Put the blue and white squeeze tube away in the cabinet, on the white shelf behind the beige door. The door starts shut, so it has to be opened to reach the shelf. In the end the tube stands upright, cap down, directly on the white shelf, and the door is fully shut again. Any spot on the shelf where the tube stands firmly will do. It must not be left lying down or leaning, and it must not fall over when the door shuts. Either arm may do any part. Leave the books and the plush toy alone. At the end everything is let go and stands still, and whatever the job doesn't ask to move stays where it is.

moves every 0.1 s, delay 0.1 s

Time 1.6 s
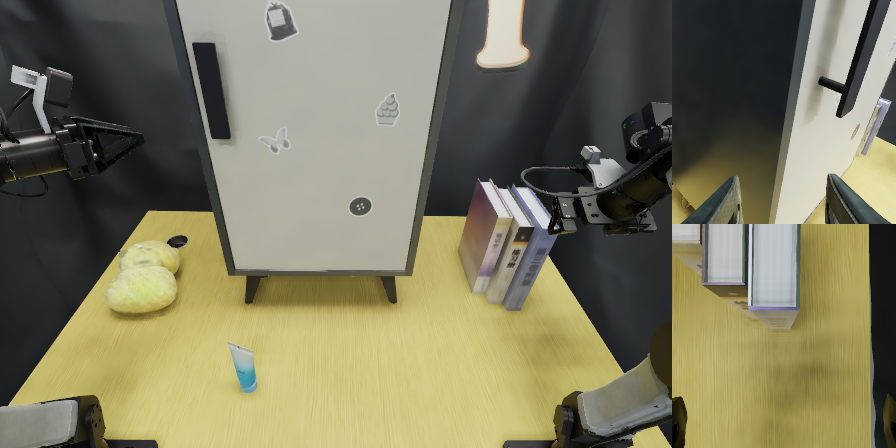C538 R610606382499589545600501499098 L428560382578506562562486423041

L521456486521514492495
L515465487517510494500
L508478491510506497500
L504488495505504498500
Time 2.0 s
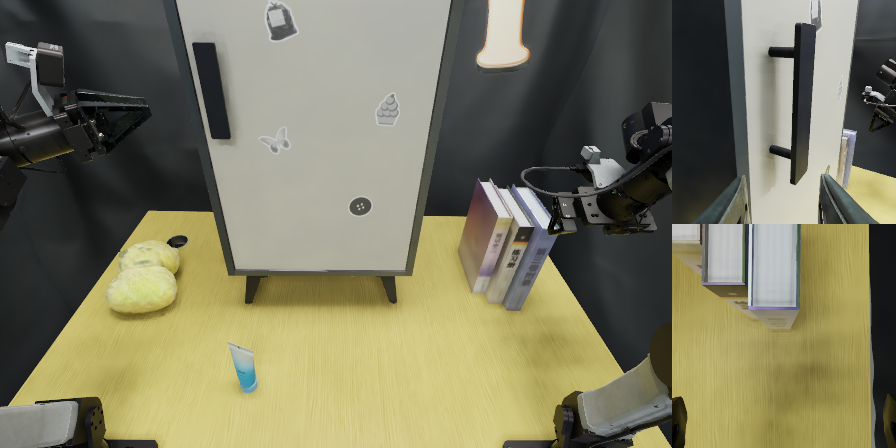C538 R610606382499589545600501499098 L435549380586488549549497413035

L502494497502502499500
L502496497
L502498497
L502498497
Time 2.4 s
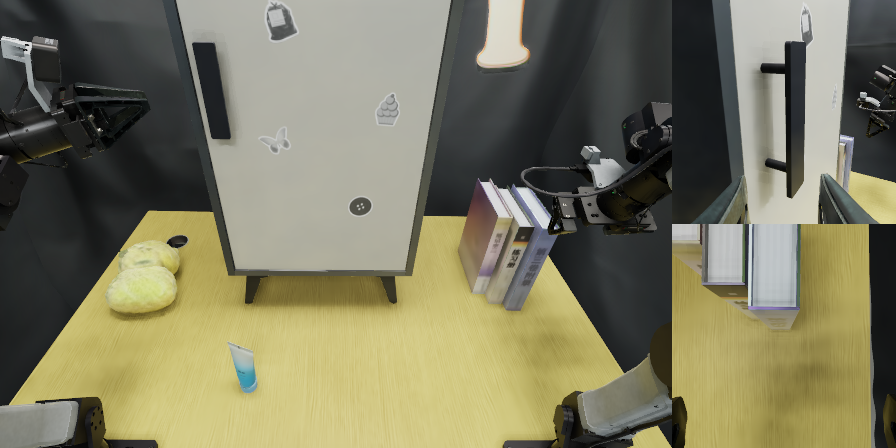C538 R610606382499589545600501499098 L435547379587485547548499412035

L501498498
L501499498
L501499498
hold
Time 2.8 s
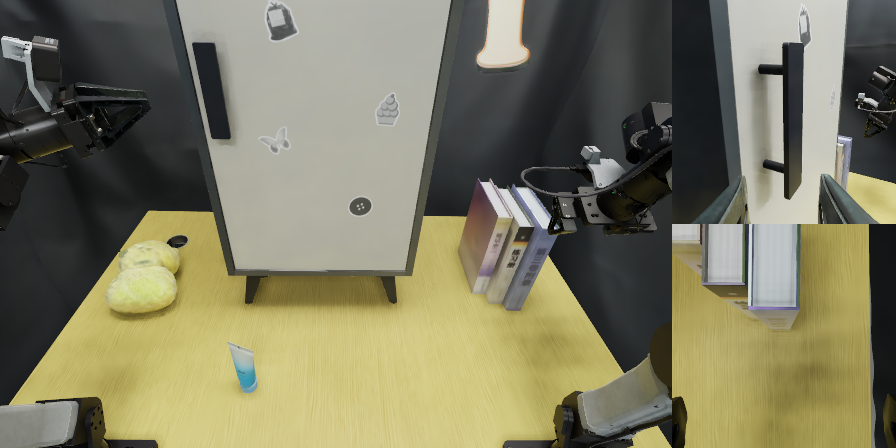C538 R610606382499589545600501499098 L435547379587485547547499412035

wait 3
L505500502500503501500
L510500505500506502500
L520502511499511504500
L526503517498514505500
L530504518498513505500
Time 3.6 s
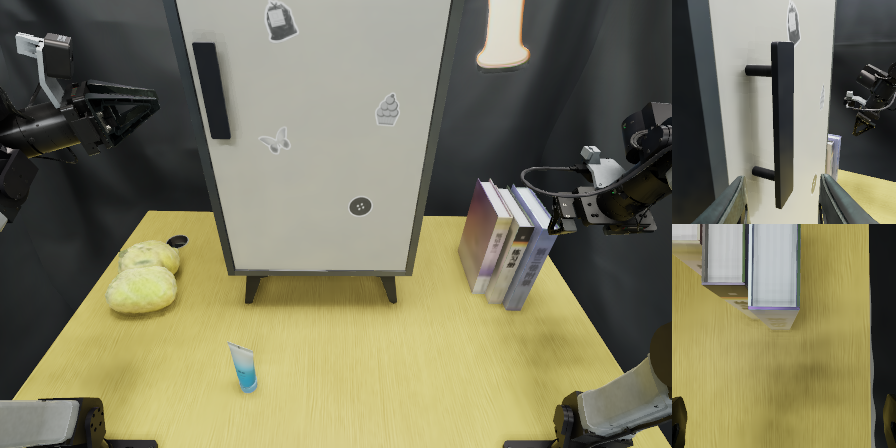C538 R610606382499589545600501499098 L440547380591487540540499408035

L530504517499510505500
L529502513500505504500
L528499511
L522499512
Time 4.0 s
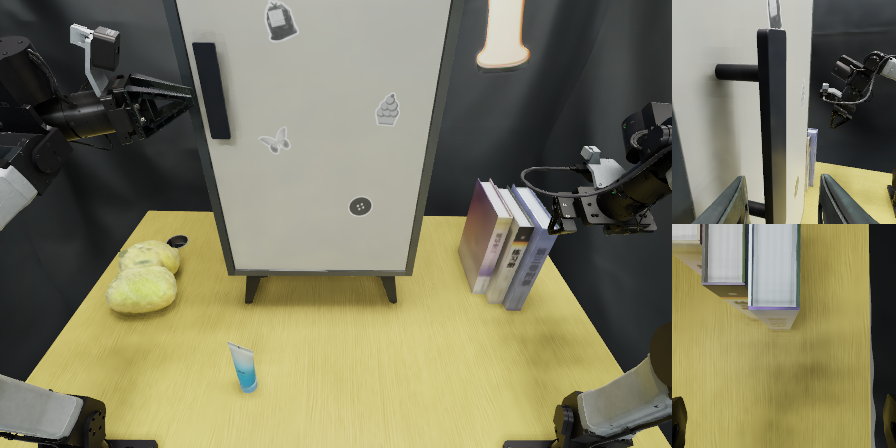C538 R610606382499589545600501499098 L451547384596491527527498404035

L518500514500496501500
L511501515500495500500
L507502513500496500500
L502501511500496500500
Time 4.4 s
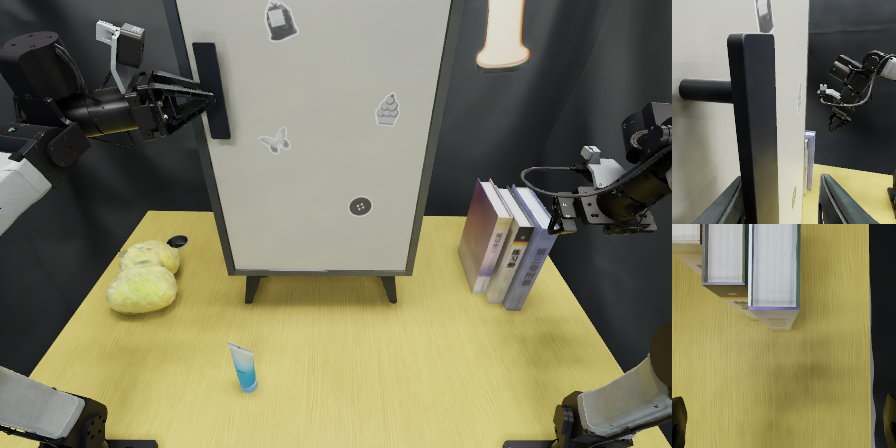C538 R610606382499589545600501499098 L457547385596492527527498404035

L501500509500497501500
L500500507
L500500506
L500501506
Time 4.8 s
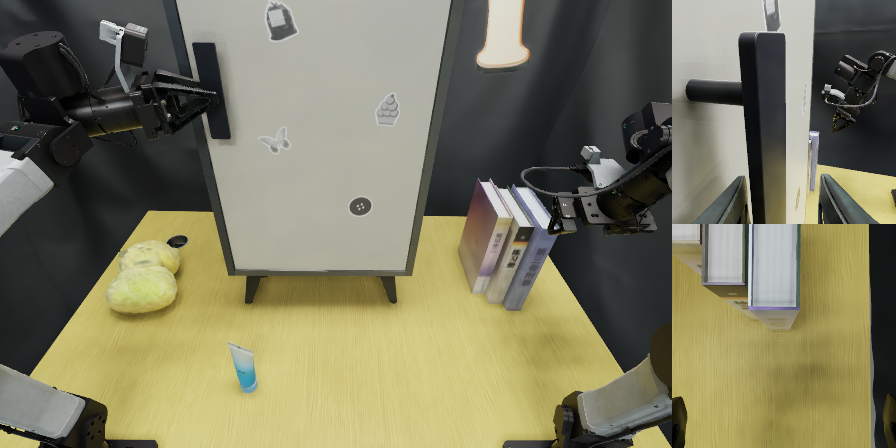C538 R610606382499589545600501499098 L457547386596492528528498404035

L500500506
L500500505
L500500503
hold
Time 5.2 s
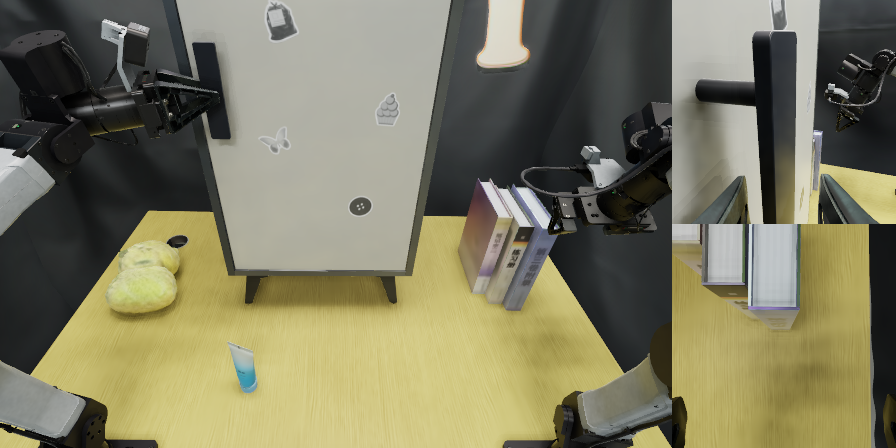C538 R610606382499589545600501499098 L457547387595493529529498404035

hold
hold
L500500497501500499480
L501500495500499499480
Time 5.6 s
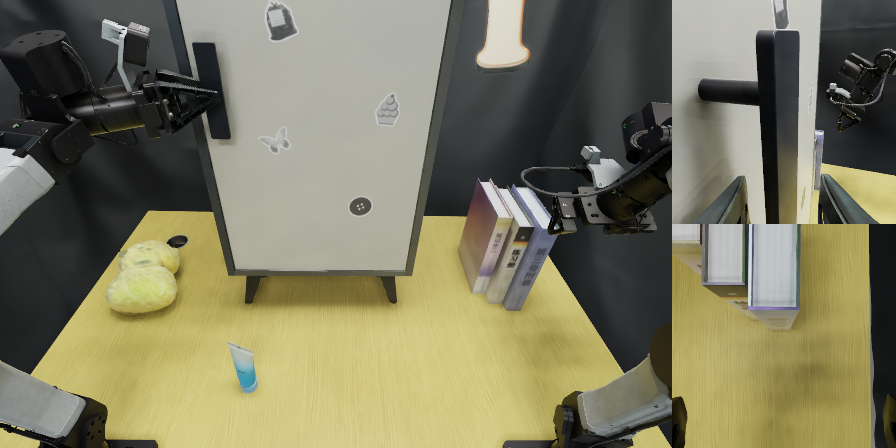C538 R610606382499589545600501499098 L457547388595493530530499405031

L502500487500497500489
L503501479500495500500
L503501471500494500500
L504500466501494500500
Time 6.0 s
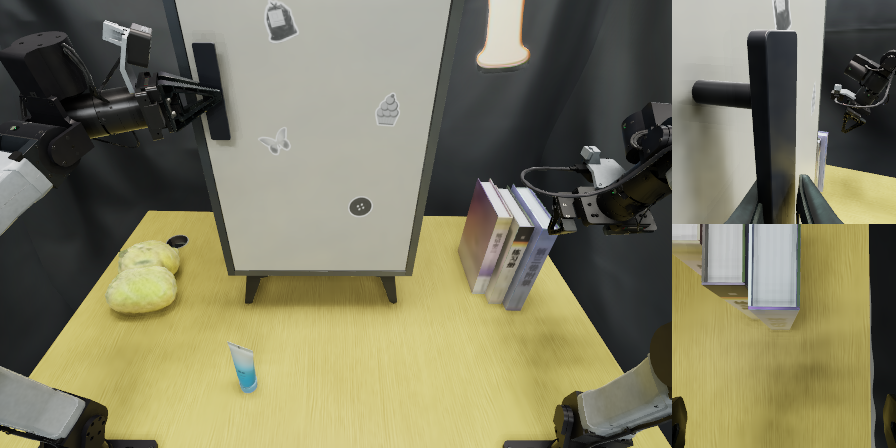C538 R610606382499589545600501499098 L459547386594493534534498406016

L505501466501494500500
L505502469500492500500
L504505475499490500500
L504507478498489501500
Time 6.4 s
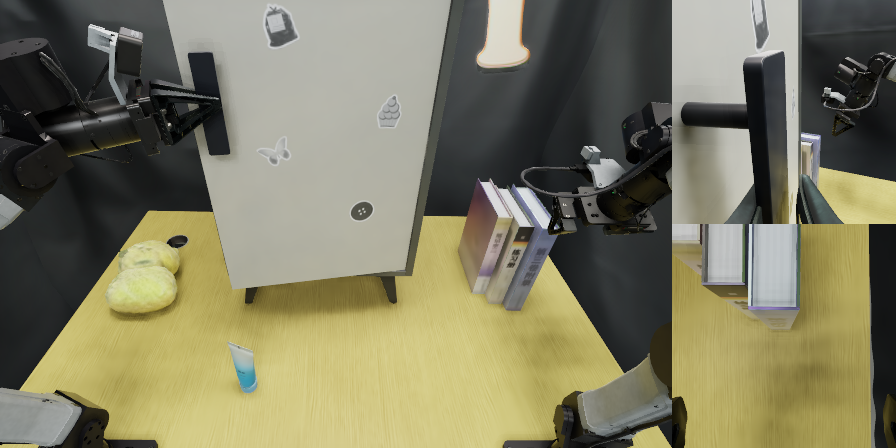C538 R610606382499589545600501499098 L462545372593491537537500407016

L505508481498488501500
L505508482498488501500
L505508483498488501500
L505508484498487501500
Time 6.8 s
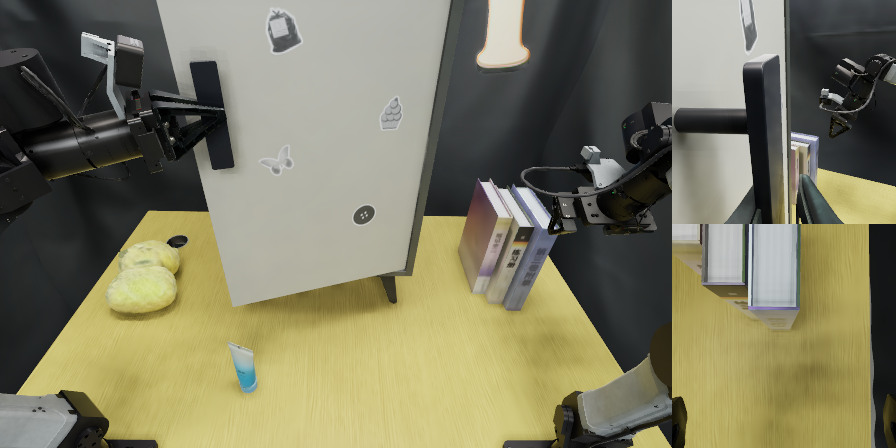C538 R610606382499589545600501499098 L466545363591491542542500409016

L505508485499486501500
L506508486499486501500
L506508487499486501500
L506508488499485501500
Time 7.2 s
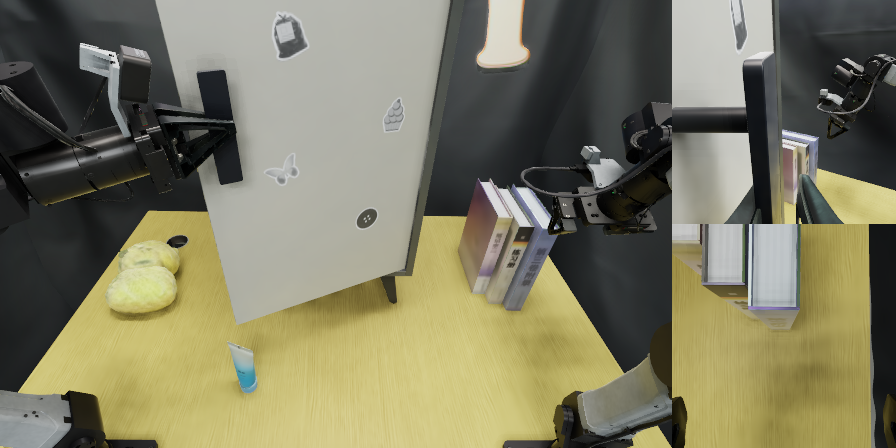C538 R610606382499589545600501499098 L470545355587491549549500413016

L510507483500489501500
L514507479500492502500
L518507475500495502500
L521507471500497502500
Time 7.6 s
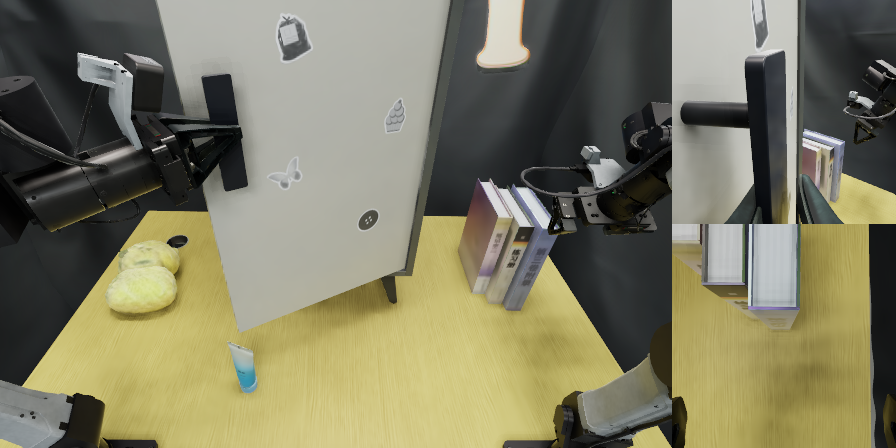C538 R610606382499589545600501499098 L472545352577491564564499423016

L525506468500499502500
L529506466500501502500
L533506464500502502500
L536506462501503502500
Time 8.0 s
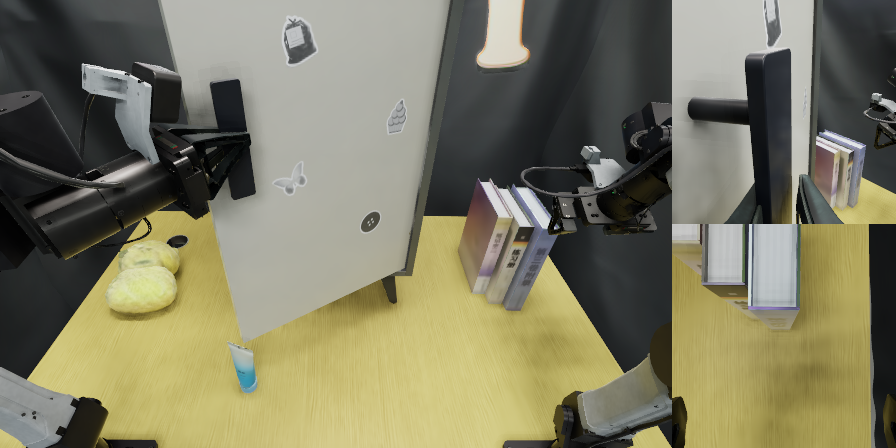C538 R610606382499589545600501499098 L475545348567492574574499433016

L539505461501503501500
L539505464501501501500
L536505469501499501500
L536505471501499501500
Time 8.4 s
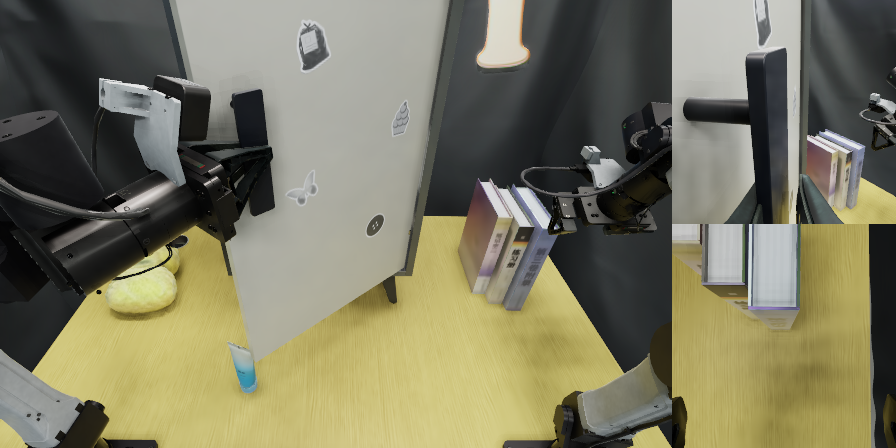C538 R610606382499589545600501499098 L483545339560492579579499439016

L532505476502501501500
L528505479502503501500
L523505483502506501500
L520505486502507501500
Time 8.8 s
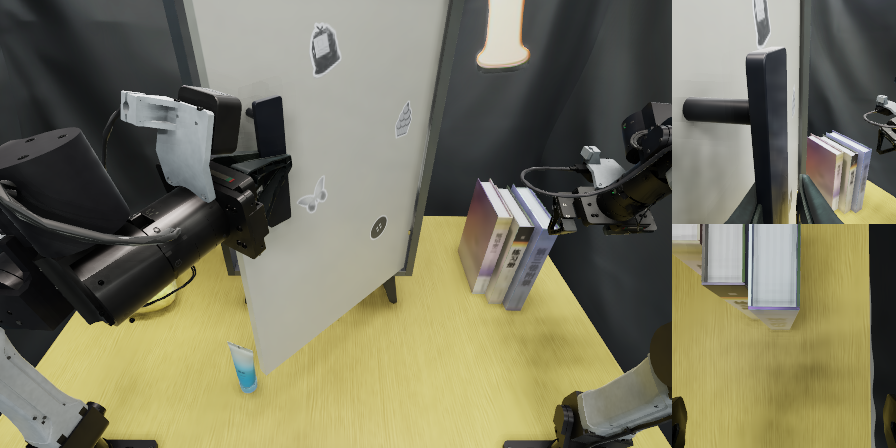C538 R610606382499589545600501499098 L487545335555492583583499444016

L518505487502508502500
L517505488502508502500
L517505488502508502500
L517505488502508502500
L516505489502507502500
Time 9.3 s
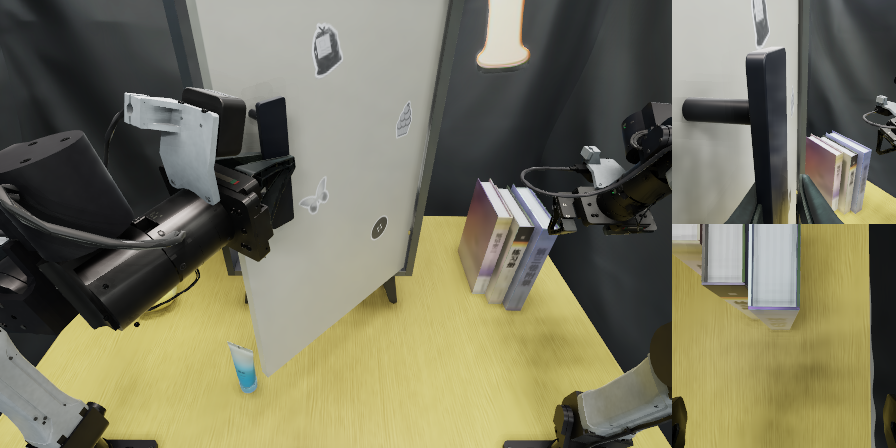C538 R610606382499589545600501499098 L488545335555492583583499444016

L515505490502507502500
L513505491501506502500
L510505494501505502500
L506505497501502502500
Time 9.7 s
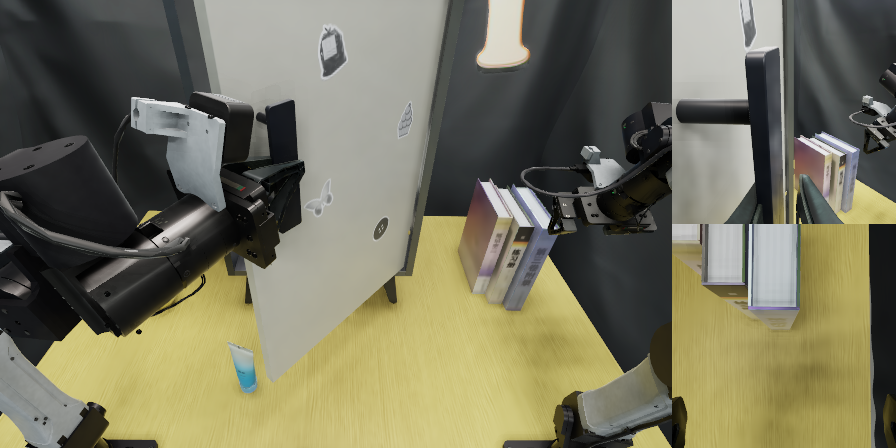C538 R610606382499589545600501499098 L491546332561491579579500439016

L501505500
L498505503
L496504504500497502500
L496504504499497501500
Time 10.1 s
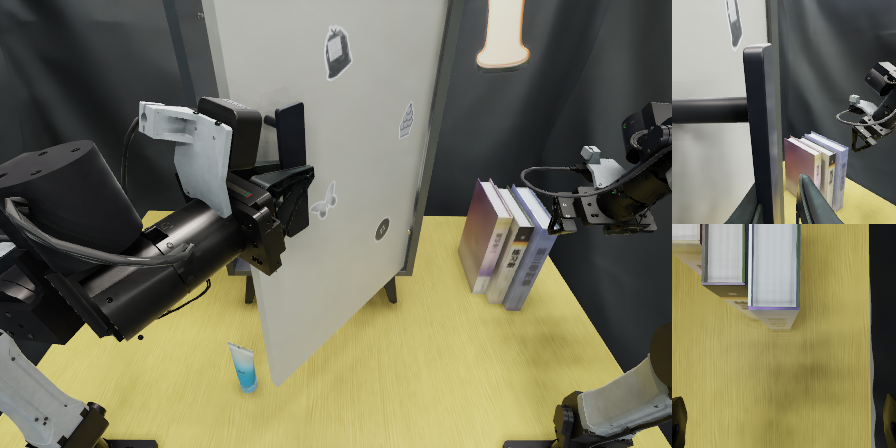C538 R610606382499589545600501499098 L493546331563491577578501437016

L496503504499497501500
L495502504499497500500
L495500504
L495498504
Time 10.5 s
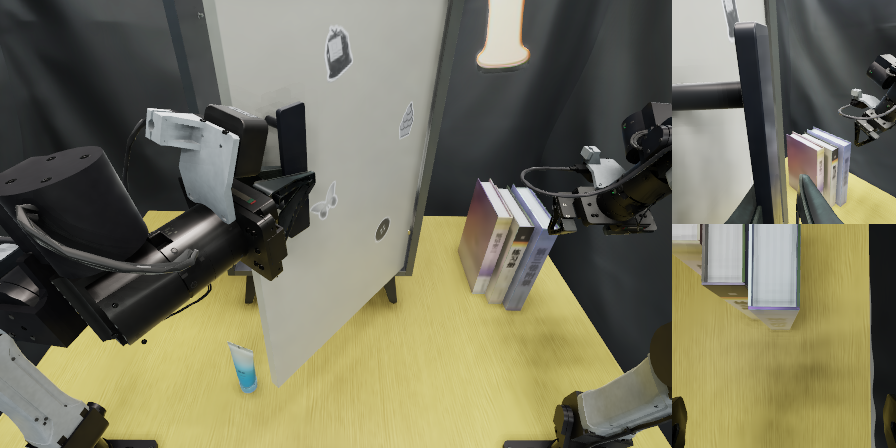C538 R610606382499589545600501499098 L493548331562492578578503438016

L495496504
L495495503499498498500
L495495503499498497500
L495495503499498497500
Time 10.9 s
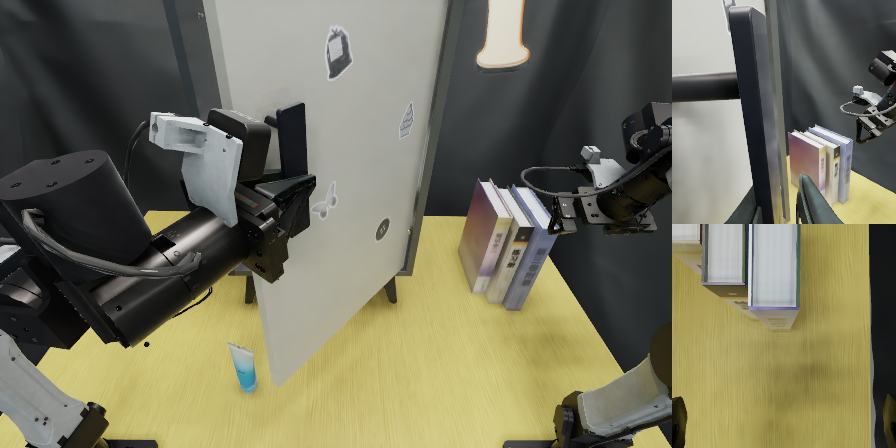C538 R610606382499589545600501499098 L493548331562493578578504438016

L492495497498501499507
L488496491496503500507
L475502472493510503507
L462506457491516504500
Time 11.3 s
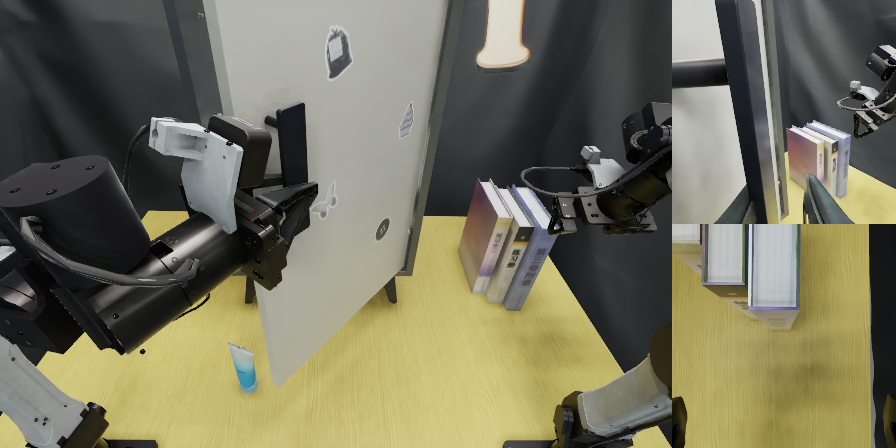C538 R610606382499589545600501499098 L492550329563495577577504437022

L450521454489520507505
L447535462488519509500
L446552492488508512507
L447566513488498514505
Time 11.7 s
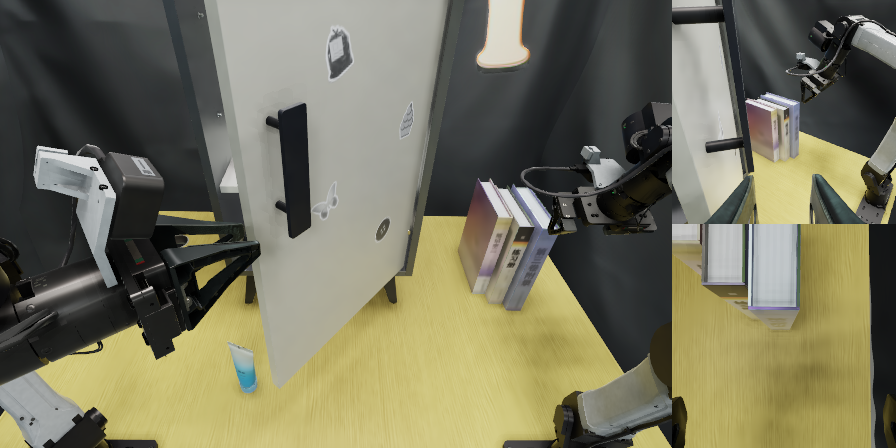C538 R610606382499589545600501499098 L479554312580507560560500420029

L449573529490490515509
L448572537491486514506
L451572540492484511512
L454571541492483508509
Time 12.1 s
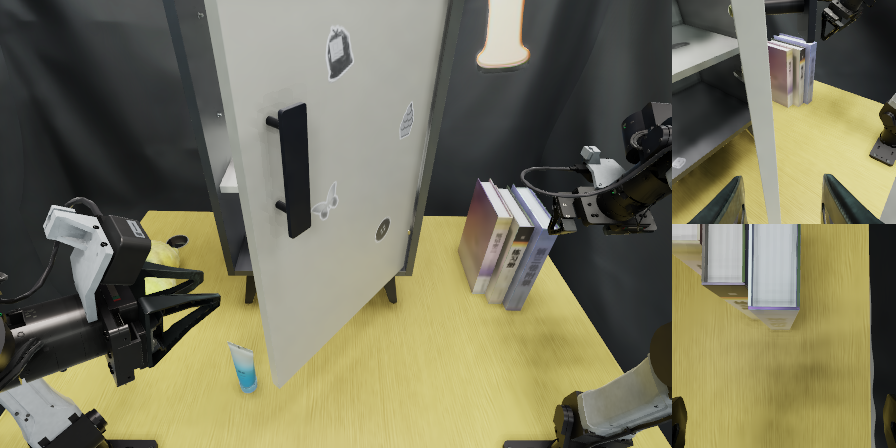C538 R610606382499589545600501499098 L464579320572527564566502424042

L465573536493484506515
L475573530493486504510
L485574523493489501514
L492573518493491499510
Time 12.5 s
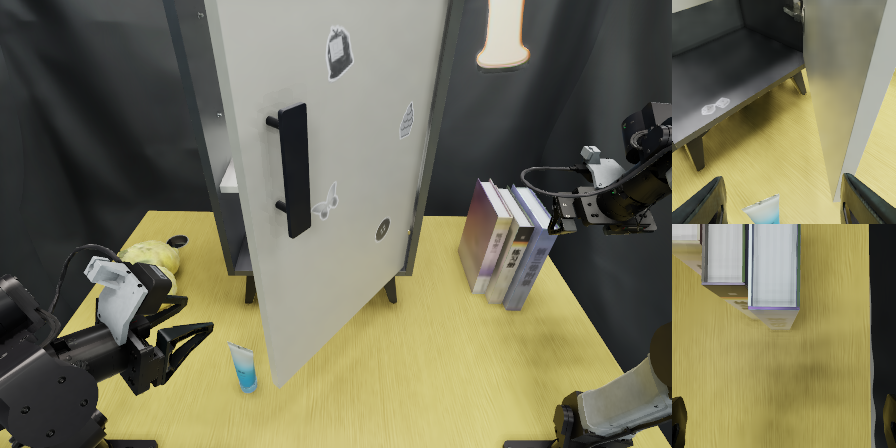C538 R610606382499589545600501499098 L455602330559536572575507435057

L496571515493493496514
L497569514494494495509
L498557512495496494510
L499545510496498494506
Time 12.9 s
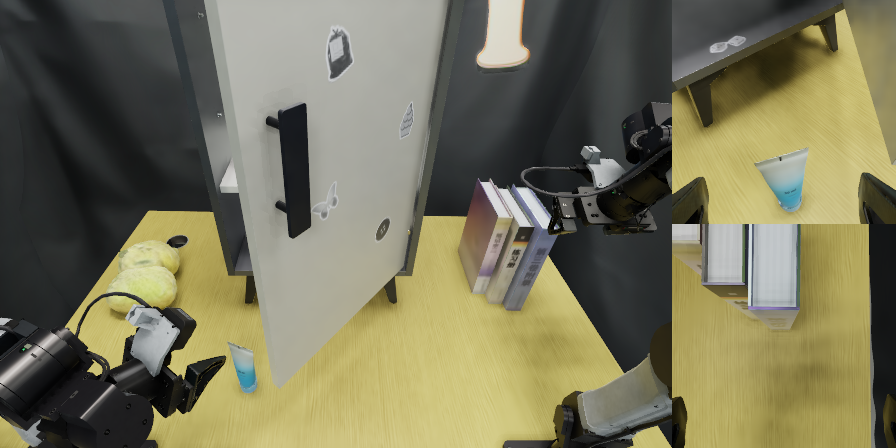C538 R610606382499589545600501499098 L451629336551541576581507442074

L502526506497499493505
L503515503498500494500
L504503501499500495500
L503498501500500497500
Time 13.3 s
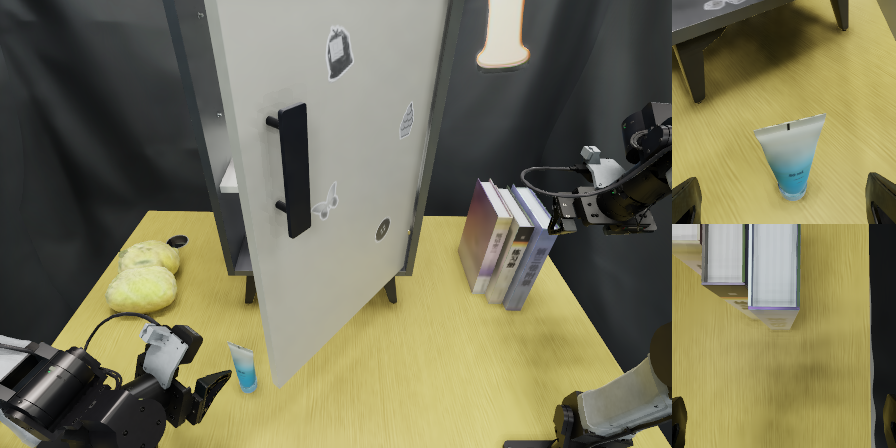C538 R610606382499589545600501499098 L450640338551543575582503443080

L501496502
L499497502
L499497502
L499497502
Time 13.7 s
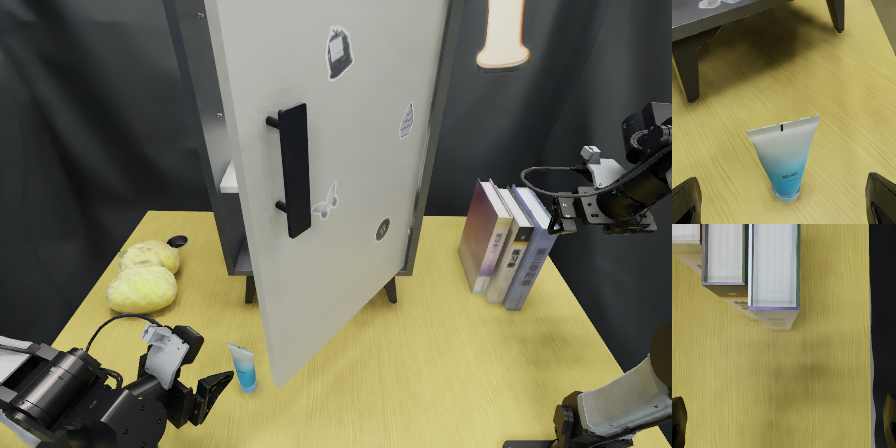C538 R610606382499589545600501499098 L451640338552542574582501443080

L499498502
L499498502
L499498502
hold
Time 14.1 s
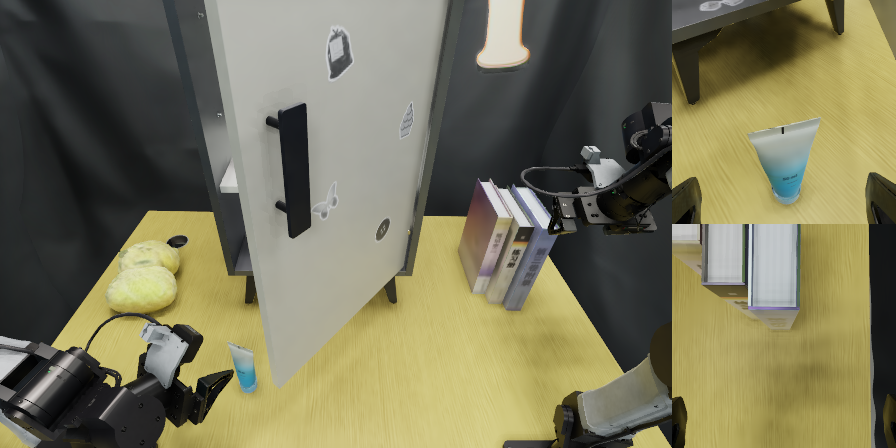C538 R610606382499589545600501499098 L451640338552542575582501443080

hold
hold
hold
L502505503
L506510505
